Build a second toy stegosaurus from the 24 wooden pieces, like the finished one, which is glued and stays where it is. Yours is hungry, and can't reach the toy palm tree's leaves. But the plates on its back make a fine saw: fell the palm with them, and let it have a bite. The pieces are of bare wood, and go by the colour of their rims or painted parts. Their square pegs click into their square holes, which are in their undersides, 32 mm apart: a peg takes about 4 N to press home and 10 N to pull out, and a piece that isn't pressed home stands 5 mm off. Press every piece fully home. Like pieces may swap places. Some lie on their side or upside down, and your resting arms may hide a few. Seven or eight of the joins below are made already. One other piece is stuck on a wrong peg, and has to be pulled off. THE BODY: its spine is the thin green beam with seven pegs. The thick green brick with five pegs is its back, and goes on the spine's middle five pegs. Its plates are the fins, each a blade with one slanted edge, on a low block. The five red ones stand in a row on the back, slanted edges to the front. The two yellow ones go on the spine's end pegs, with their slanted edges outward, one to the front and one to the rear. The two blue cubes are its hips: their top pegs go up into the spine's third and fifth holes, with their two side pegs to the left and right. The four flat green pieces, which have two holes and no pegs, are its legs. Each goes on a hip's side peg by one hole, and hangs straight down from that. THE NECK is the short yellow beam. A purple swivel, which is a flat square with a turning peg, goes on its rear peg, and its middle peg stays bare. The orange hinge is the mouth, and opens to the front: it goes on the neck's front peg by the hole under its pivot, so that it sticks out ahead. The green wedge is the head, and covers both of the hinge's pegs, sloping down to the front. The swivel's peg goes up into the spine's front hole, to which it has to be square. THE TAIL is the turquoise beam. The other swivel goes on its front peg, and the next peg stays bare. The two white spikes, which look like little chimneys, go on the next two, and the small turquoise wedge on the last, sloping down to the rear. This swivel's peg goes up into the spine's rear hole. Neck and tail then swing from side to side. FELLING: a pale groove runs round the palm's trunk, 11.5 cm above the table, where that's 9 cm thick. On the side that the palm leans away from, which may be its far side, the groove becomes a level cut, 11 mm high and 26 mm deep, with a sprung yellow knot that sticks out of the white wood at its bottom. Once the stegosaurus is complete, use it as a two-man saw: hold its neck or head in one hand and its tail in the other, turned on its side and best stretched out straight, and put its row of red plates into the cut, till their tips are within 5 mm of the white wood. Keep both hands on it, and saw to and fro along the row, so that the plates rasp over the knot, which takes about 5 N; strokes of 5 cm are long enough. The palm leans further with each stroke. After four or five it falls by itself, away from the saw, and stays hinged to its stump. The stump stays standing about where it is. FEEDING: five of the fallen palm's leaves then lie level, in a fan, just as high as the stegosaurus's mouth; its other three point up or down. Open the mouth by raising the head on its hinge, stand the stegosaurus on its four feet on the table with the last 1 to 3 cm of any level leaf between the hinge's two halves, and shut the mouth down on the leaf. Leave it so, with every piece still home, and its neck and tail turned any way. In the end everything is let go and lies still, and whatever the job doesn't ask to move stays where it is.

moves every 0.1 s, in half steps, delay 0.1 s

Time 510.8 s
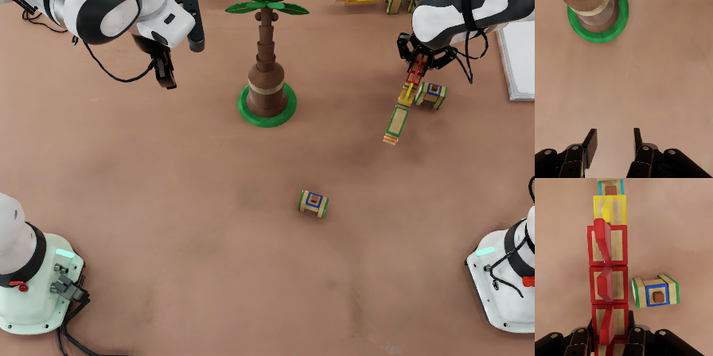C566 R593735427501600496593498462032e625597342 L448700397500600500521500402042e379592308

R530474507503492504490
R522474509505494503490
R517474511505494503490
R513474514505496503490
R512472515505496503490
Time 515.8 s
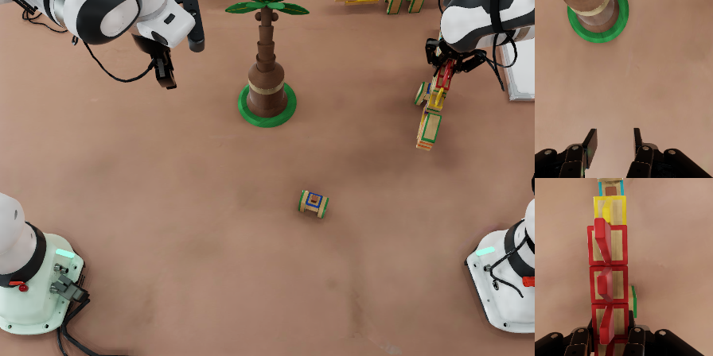C566 R607736424499600498595500469032e630595337 L448700397500600500521500402042e379592308

R498512508
R497510505
R495508504
R494504503
R494500506
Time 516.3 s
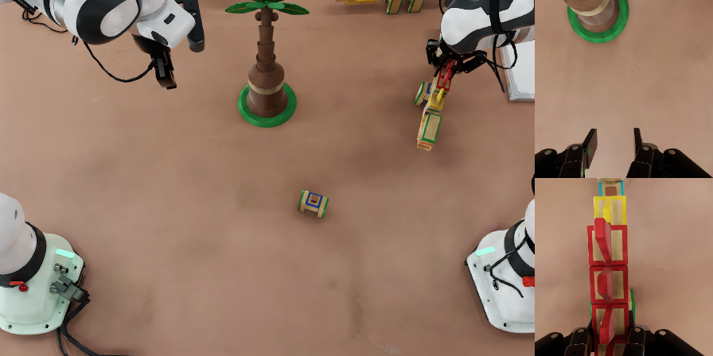C566 R607737425499600498595500469032e629595338 L448700397500600500521500402042e379592308

R495498504
R497498505
hold
hold
hold
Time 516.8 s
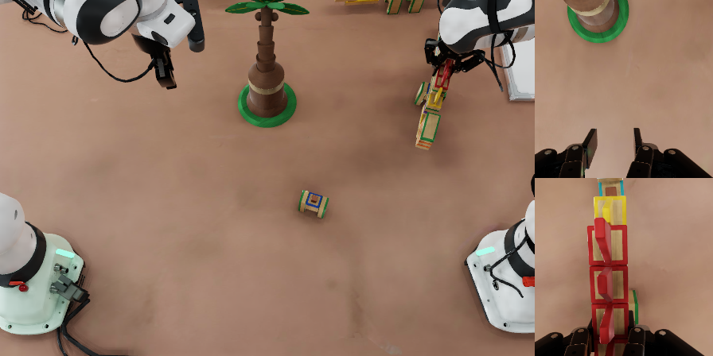C566 R607737426499600498595500469032e629596339 L448700397500600500521500402042e379592308

hold
R500500496
R500500496
R500500496
R500498496
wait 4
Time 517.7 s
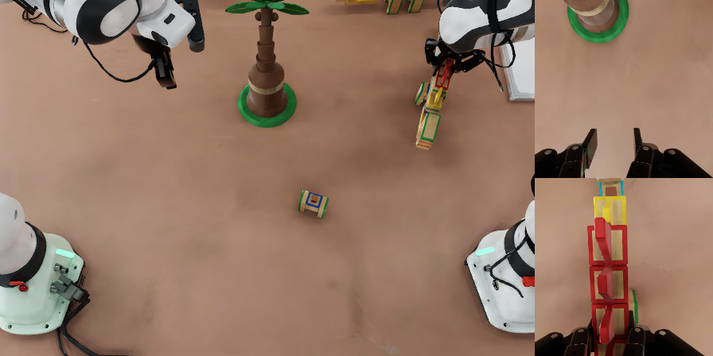C566 R607737425499600498595500469032e629596339 L448700397500600500521500402042e379592308

hold
R500498500
R500500500504500497490
hold
R500502500
hold
R502504501
R504506500
R504506500
R504508500
R504508500
R504512500
R504514500
R506516501
R506518501
R506518501
R504518500
R504518500
R504518500
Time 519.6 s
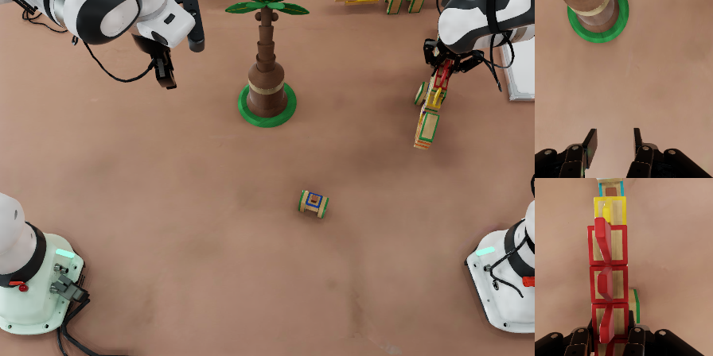C566 R606737425499600498595500469032e629596339 L448700397500600500521500402042e379592308

R505518498
R505518496
R506518494
R504516493
R504516493
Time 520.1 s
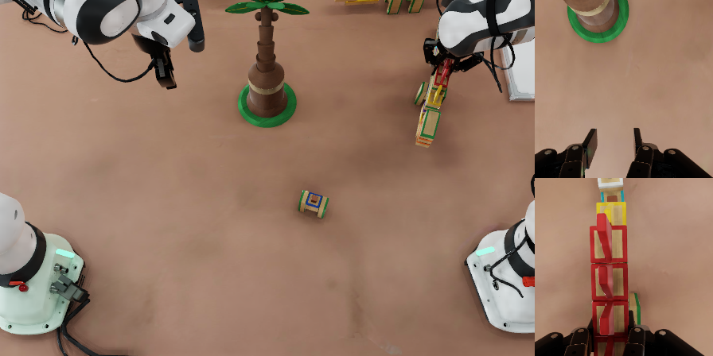C566 R606738426500600501595500469032e629596339 L448700397500600500521500402042e379592308

R505516491
R505516491
R503516490
R503516490
R503516490
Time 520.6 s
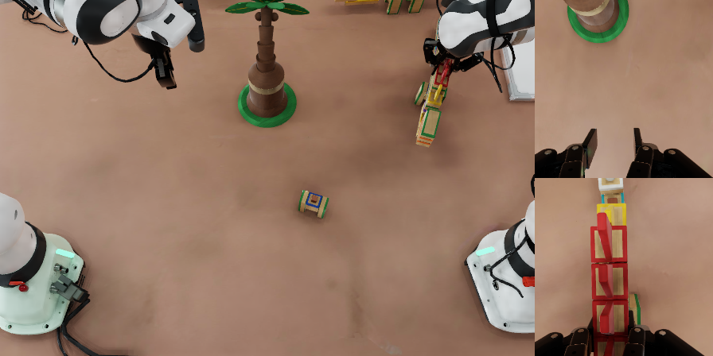C566 R606738427500600501595500469032e629596339 L448700397500600500521500402042e379592308

R503516490
R503508490
R503500490
R503480490
R503460490
R490464485501500498490
R478466482504500497490
R467468480508500497490
R466470480511500497490
R472472481510500498490
R478476482510500498490
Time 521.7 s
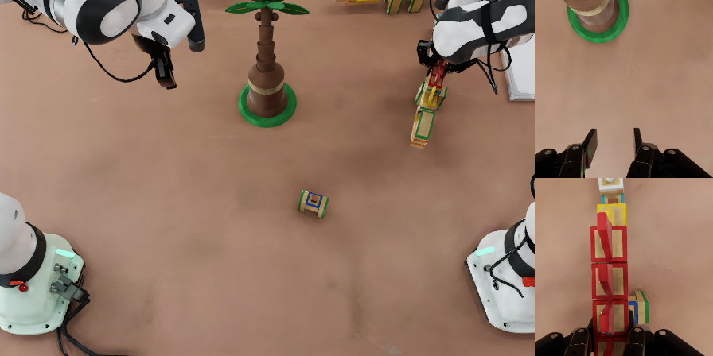C566 R602737426502600503595499469032e628596338 L448700397500600500521500402042e379592308

R483478482507500499490
R484480483507500499490
R484482483507500499490
R486478488507500499490
R492472498507500499490
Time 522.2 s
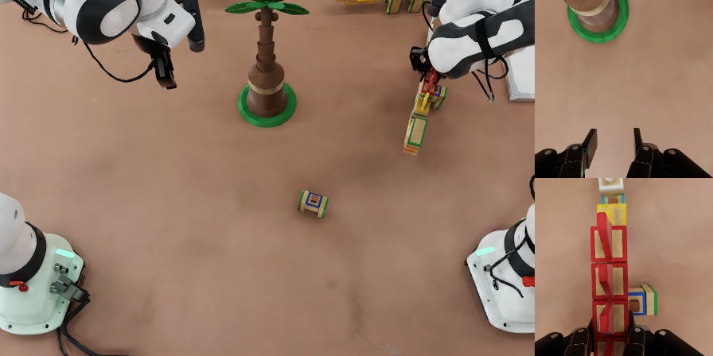C566 R599739422503600506595499469032e628595337 L448700397500600500521500402042e379592308

R495468504507500499490
R498466508506500501490
R501466507
R499466506
R499466506
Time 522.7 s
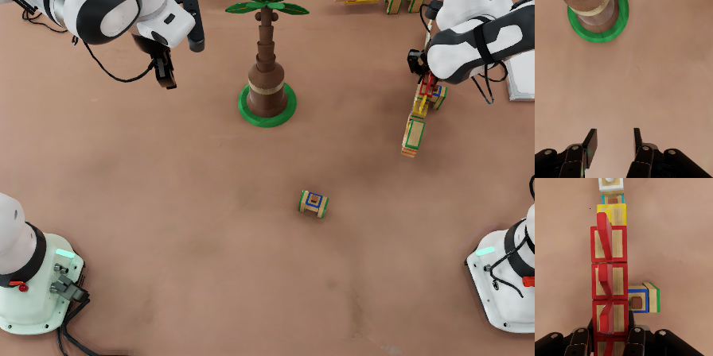C566 R598740422504600507595499469032e627595337 L448700397500600500521500402042e379592308

R500466504
R501470503
R504480497
R505492491
R505500491
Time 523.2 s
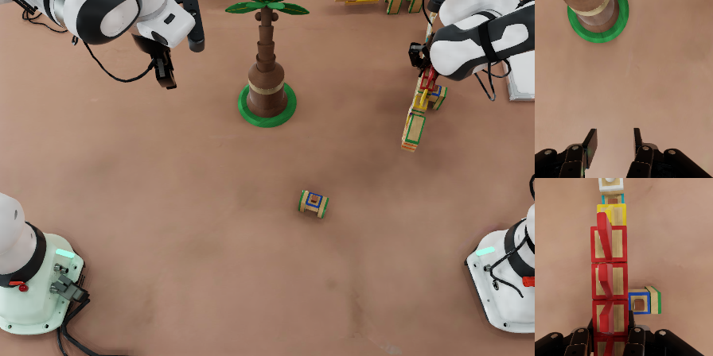C566 R597735424503599510595500469032e628594334 L448700397500600500521500402042e379592308

R503506495
R501506498
R499504502
R498504504
R498502504
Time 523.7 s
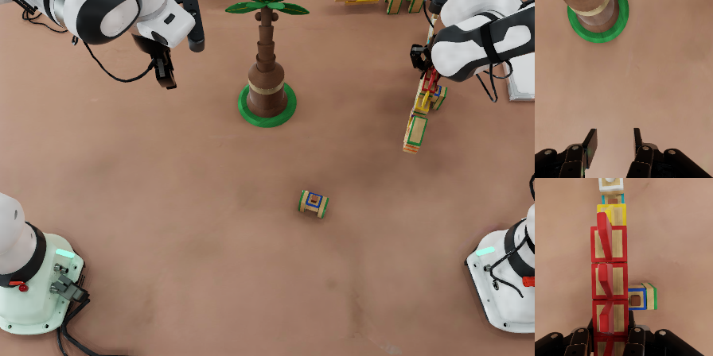C566 R598735422503599509595500469032e629594333 L448700397500600500521500402042e379592308

R498502504
R500502504
R500502504
R500502504
R500502504
R498502504
R498502504
R498502504
R498502504
R515498510
R530496516
R540494519503500499490
R535496514
R530498511
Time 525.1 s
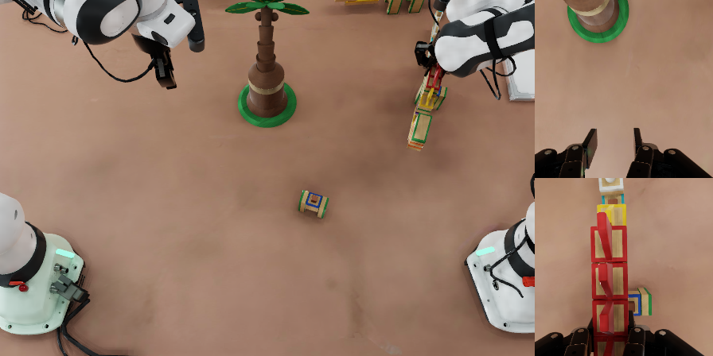C566 R601734424503599510595500469032e629594333 L448700397500600500521500402042e379592308

R527498510
R525498509
R525498509
R519504508
R512508507
